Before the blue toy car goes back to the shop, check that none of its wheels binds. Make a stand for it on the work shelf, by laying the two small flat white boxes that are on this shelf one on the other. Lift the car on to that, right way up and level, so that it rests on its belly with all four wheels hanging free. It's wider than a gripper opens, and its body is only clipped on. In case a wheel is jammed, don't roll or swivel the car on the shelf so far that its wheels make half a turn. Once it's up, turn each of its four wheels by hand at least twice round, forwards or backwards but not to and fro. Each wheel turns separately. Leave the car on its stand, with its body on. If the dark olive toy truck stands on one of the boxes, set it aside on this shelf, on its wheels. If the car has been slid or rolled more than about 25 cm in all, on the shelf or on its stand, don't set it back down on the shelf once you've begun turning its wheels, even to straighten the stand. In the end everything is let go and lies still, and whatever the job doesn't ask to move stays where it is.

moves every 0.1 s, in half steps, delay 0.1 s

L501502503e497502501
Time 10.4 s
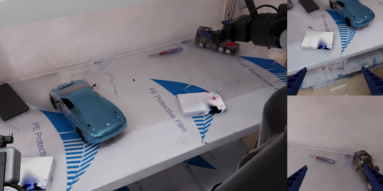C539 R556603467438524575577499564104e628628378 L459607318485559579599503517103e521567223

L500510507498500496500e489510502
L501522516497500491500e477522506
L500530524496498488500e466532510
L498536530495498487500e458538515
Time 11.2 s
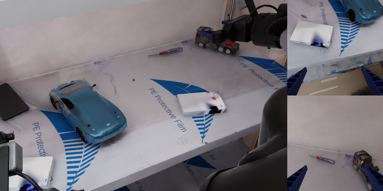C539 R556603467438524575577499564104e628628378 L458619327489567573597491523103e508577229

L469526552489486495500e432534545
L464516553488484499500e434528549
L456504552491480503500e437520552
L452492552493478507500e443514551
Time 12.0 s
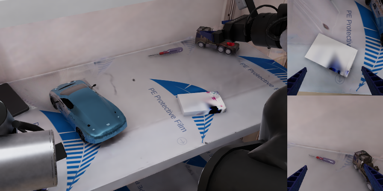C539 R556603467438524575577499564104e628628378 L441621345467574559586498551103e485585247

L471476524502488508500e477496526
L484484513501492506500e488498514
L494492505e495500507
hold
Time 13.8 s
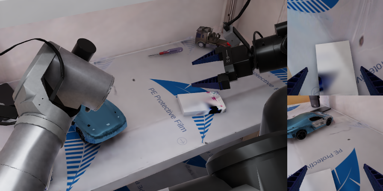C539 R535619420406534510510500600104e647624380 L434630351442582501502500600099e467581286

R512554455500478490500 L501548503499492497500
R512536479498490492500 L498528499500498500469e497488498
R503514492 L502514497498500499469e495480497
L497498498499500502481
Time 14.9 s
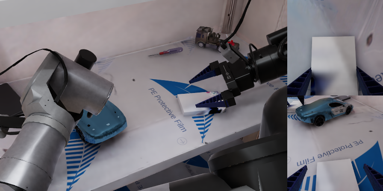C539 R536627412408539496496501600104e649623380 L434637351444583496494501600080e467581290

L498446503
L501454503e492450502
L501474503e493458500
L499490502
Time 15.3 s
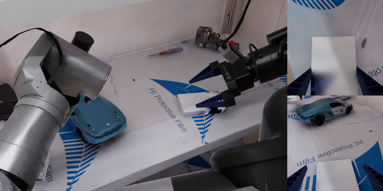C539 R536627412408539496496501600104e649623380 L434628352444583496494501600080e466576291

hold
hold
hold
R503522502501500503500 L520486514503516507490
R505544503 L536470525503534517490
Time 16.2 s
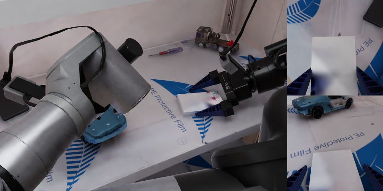C539 R536635412408538496496500600097e650624376 L446618360433571522531499595080e465568286

R500500500499500502477 L593474569505554513490
R499500502500500500486 L594484572504548508490
R499482502500500500486 L598494576502546504490
R502466501500500500487 L597494577503546502490
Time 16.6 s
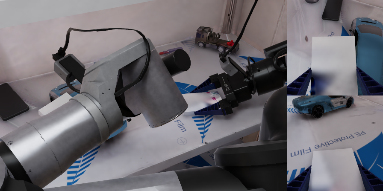C539 R536636412407538496496501600082e650625375 L464613374441565548564501577080e465567290

R501458503 L597496577503550502490e503508538
R499460502 L596496576503552502490e503506531
R499476502 L597496574503554502490
R499488502 L596496576503556499490
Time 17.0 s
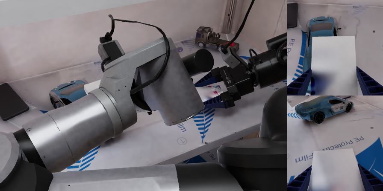C539 R536630412408538495496501600081e650624378 L485612389462563568587501549080e465570298

R501496503 L591498575500558500490
R501496503 L590502574500558500490
R501496503 L566540553484554499490
R500496500 L540576533466548500490e511518544
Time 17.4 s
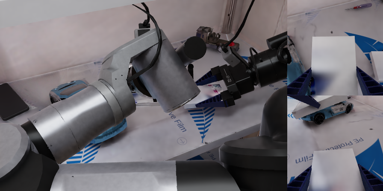C539 R536629412407538496496501600081e650623378 L504614404494564576600502507080e466572303

L509594516460536501490e515524549
L498598506463526501490
L490580500477512501490
L494554501490502500490
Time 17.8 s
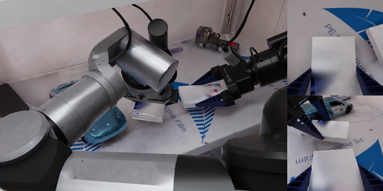C539 R536629412407537496496501600081e650623378 L508632406510582557598501481080e469576311

L497528501497500501518
L500512500500500500518
L499502502500500500513
hold
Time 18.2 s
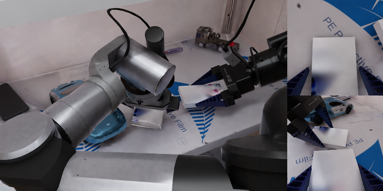C539 R536628412407537496496500600081e650623378 L507637406510583555598501481095e469578313

hold
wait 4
L500486500
L500470500
L499464502
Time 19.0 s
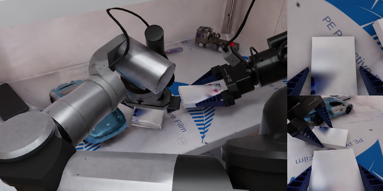C539 R536629412407537496496500600081e650623378 L508636406511583554598500481096e469578313

L500468500
L500482500
L499492502
hold
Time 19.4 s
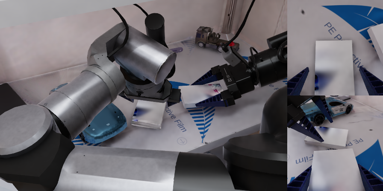C539 R536629412407537496496500600081e650623378 L508631406510583555598501481096e469576313

hold
Le504528498
Le512558501
Le514560500
hold
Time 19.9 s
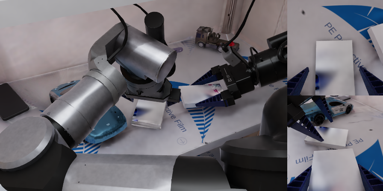C539 R536629412407537496496500600081e650623378 L508631407510583555598501480096e470580314

hold
L495500497
L497500498
hold
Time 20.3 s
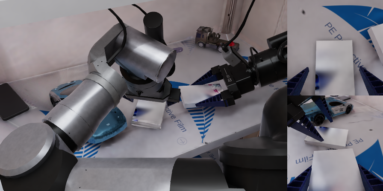C539 R536629412407537496496500600081e650623378 L507631406510583555598501481096e471583314

hold
hold
hold
hold
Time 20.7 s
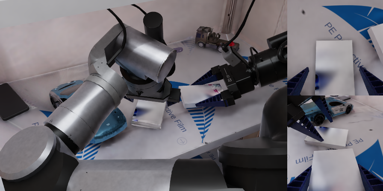C539 R536629412407537496496500600081e650623378 L507631406510583555598501481096e471584313

hold
L507488483505488489500
L511474466508476479500
R475500497500508500490 L513466450508466467466
R451500493500514500490 L515462443510462461466
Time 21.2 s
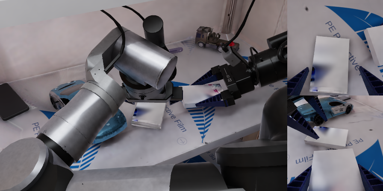C539 R536629413407538497497500600081e648624378 L509627402512580559599490493090e470585307

R422492480501516503490 L503470439510460458478
R407492479501520503490 L495478441510460458495
R399492474499520502490 L483490444508460457500
R400494472499520502490 L477496445508460457500
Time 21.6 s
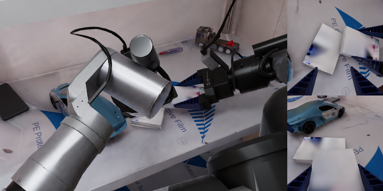C539 R521629412408538512513500599081e636628374 L509621391517570569590460519062e468585287

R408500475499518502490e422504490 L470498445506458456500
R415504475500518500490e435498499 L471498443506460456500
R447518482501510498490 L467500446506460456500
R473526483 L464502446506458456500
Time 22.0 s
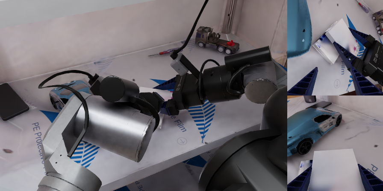C539 R504629408411537525527500596076e622630372 L503620380516560578564433539062e475586264

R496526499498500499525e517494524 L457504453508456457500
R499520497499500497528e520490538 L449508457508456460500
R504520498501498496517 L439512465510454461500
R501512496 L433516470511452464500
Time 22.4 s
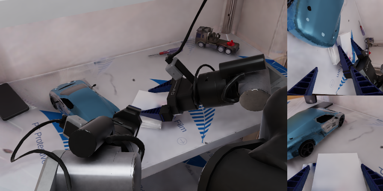C539 R502631408410536526528500596095e622629375 L494621371508551586527416548062e489592247

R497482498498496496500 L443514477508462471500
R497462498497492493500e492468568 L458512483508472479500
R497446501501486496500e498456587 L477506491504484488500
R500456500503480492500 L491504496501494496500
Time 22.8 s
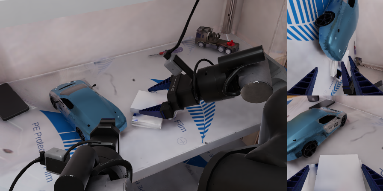C539 R502628407411540521523502597096e622626382 L485623367496546589500411546062e500599241

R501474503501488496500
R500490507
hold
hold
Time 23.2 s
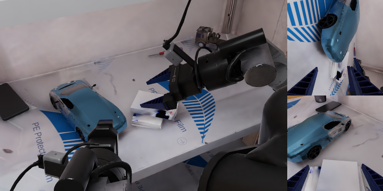C539 R502623407410542515517501599096e621620390 L484623367495546589498411546062e502601242

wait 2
R477500516500496500500 L490508522500480500500
R452498530501490503500 L482516544500460500500
R429492550501486506460 L493512559503464499500
R417494560501484506460 L496508558503472499500
R419506558501488506460 L497508547503474499500
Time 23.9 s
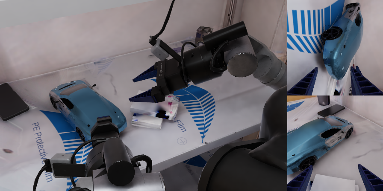C539 R491622413409540507507500600074e615616395 L479628374474547584487412545062e508616252

R424520547499490504460 L498506538503474499500
R446536526499494502468 L501504530503470499500
R465542512498500499483 L503500524503466499500
R484528499e491490506 L509498516501470498500
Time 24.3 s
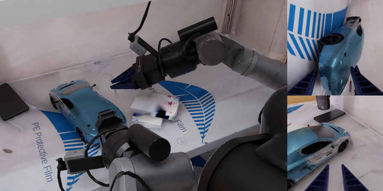C539 R478627421407537501501500600023e605609399 L477630380455546576478411541062e518628268

R494506498e501488513 L510496507501472498500e527518548
L507494505503484499460e501504520
L510496507502498501460
L501496503500500500460
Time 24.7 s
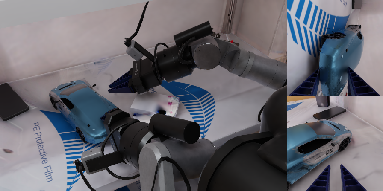C539 R477629420407538501501500600020e604607399 L478630381444546569471411536048e525632276

L499498502500500500460
L499498502500502500460
L502498501502502501460
hold
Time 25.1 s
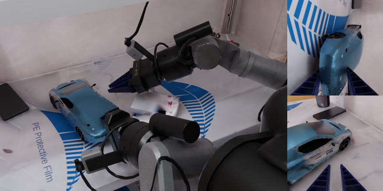C539 R477629420407538501501501600020e604607399 L478629381444546569471411536047e525632277

hold
hold
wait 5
L496494502
L493488503500502500490
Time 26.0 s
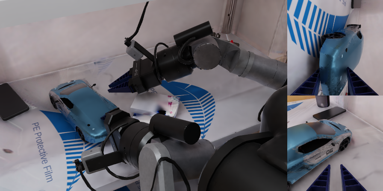C539 R477629420407538501501501600020e604607399 L478629381444546569472411536047e523632275

L479488492500512500490e434478469
L465490483499522502490e415460434
L449494472499528504490
L444496468501530503490
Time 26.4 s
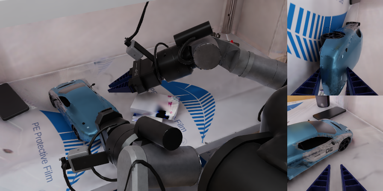C539 R477629420407538501501501600020e604607399 L475628380454546576476411539045e512626268

R492504497e500490507 L435502464498528503490
R486506495500502500500e495490507 L434502469498528503490
R485508494 L432504472499530502490
R485508494502502501500 L432504475499530502490
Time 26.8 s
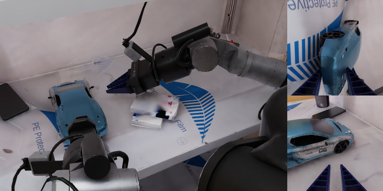C539 R475629420407538502502501600020e603606400 L466627375474545585486411543044e497607252

R485506494 L434506479496524502490e431380487
R485508494500502500500 L443510485496520502490
R491506496 L459508489499510502490
R489504495e494488505 L473512493497504501490
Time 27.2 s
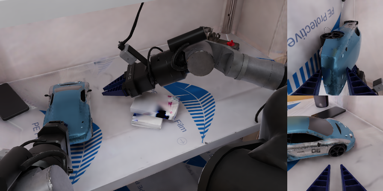C539 R472631419407537503504500600020e601606399 L456627373490545589496411545044e485587248

R486504495500502500500e491486506 L485514497498504499490
R491504496 L490510498
R497502498 L495508497
L498506496
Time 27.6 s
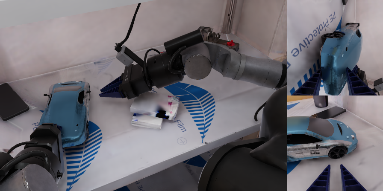C539 R470631419407537504505501600020e599605399 L454628372492545589497411545044e484589250

L497506498
L497506498
L498506496
L499504497
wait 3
L494498498501500488490
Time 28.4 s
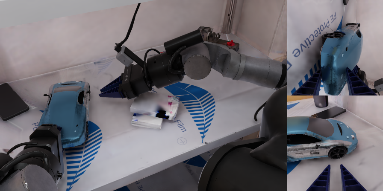C539 R470631419407537504505500600020e599604399 L453629372492546589496411545043e484589250

L490492498503500475490
R485508504 L484486501505498472490
R470514508 L484484501505498472490
R463518508 L489490502503500485490
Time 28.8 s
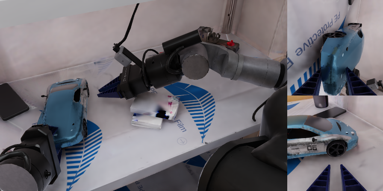C539 R468632419407537504504500600020e597603399 L452628371500545589481412544043e484591252

R464518509e457468495 L493494503
R464516507e459466493 L496496502
R465516508 L499496502
R479492502501502506500 L501480503502498508490
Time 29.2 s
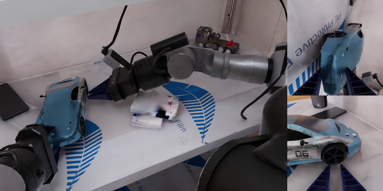C539 R460635420407537504504500600020e589599397 L451627371502545589478413544043e483592253

R494468505501502513500 L505464503500498517490
R499458504501500513500 L509452504498502523490
R499460504500500510500 L512452504498502523490
R501464503500502507500 L512458504498502520490
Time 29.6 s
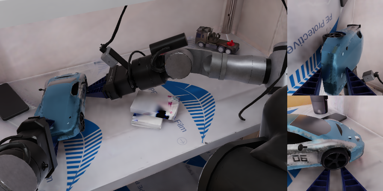C539 R459631420405532504504500600020e588598397 L451621371495546589487412545043e483586250

R501466503e512482521 L514462505499502519490
R501476503e507482517 L510476502499502512490
R499486502 L506488502
R499492502 L503496502
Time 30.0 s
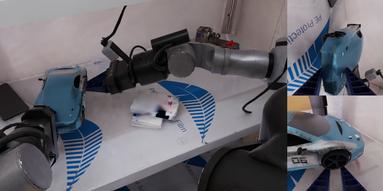C539 R459627420405530505505501600020e590596399 L453616372491546588496411546043e482580248

R499494502 L503496502
R499494502 L503496502
R499492502 L503498502
R499494502 L503498502
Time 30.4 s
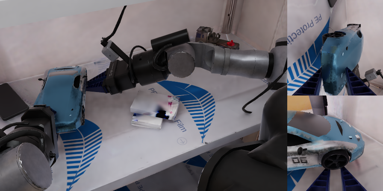C539 R459627420405530505505501600020e590596399 L453615372491546588496411546042e482580248

R499494502 L502498501
R499494502
R500496500
R500496500
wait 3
R526500498500504500500 L519500501500506500490
R552500499500510500500 L536502501500510500490
R578502496500514500500 L554502503500516500490
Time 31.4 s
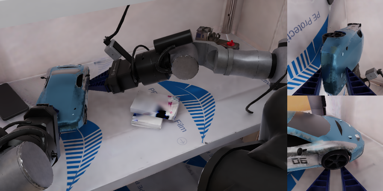C539 R462626421405529508508501600020e594599400 L455615372494546589498411546042e482580248

R594502494500516500500 L561502503500518500490
R600502496500516500500 L566502507501518498490
R602502497499516502500 L568502508501518498490
R600502499499516502500 L571502510500518500490
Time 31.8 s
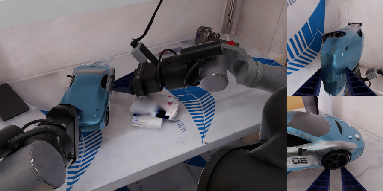C539 R481626420406529519519500598020e611611398 L468616373505546589504411546042e483582248

R599504501500516500500 L571502513500516500490
R597504504500514500500 L572502516500514500490
R596504506498512499500 L573502517500512500490
R595504507498510499500 L575500518500512500490
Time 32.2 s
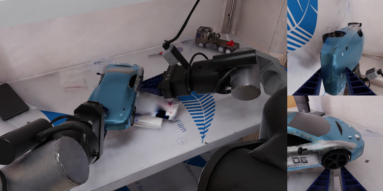C539 R501627421409529528530500595020e628619392 L483616376515546588508411545042e482582249

R594502509500510500500 L577500519500510500490e485496519
R582508508500510500500 L568506518502510501490e487504518
R570514507500508500500 L560510515502510501490
R541524504 L535520510
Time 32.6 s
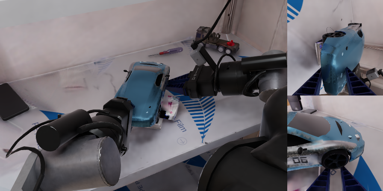C539 R518628423411529535536501593020e643621388 L497617379521546586511411544042e479581252

R516528501 L517524504
R504530498 L503526502
R501530496 L500524500
R499524497 L497514501
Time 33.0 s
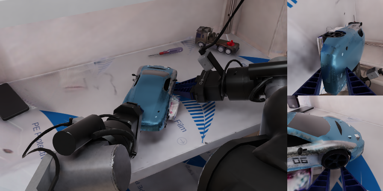C539 R522632424411529536537501593020e648621384 L501622380523546586512411544042e479583254

R499520497 L497504501
R502514497499500497492
R506514495499500497492
R506512495499500497494
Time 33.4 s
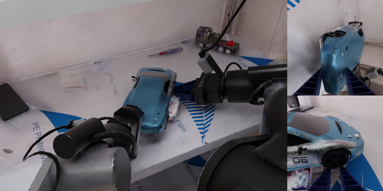C539 R522633424411528536537501593016e648621383 L501623380523546586512411544042e479584254

R503512495
R502510497
R502510497
R502512497
R502512497
R502510497
R501508498
